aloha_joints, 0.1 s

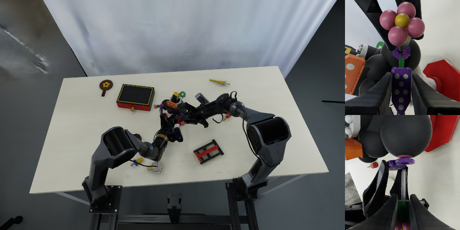R joints 16 99 -53 63 49 -9, 299 -66 141, 10 71 -69, -30 -64 -71, 12. L joints -58 116 -39 -35 -60 73, 326 -22 110, 85 -47 -23, -39 -27 -88, 19. Camera -161 4 934, 53 -2 -85, -5 -100 -1
[-1.007, 2.024, -0.686, -0.612, -1.054, 1.275, 0.19, 0.283, 1.736, -0.933, 1.097, 0.862, -0.156, 0.12]

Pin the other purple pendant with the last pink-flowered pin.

[-1.006, 2.023, -0.691, -0.613, -1.049, 1.279, 0.05, 0.278, 1.734, -0.931, 1.097, 0.861, -0.158, 0.00]
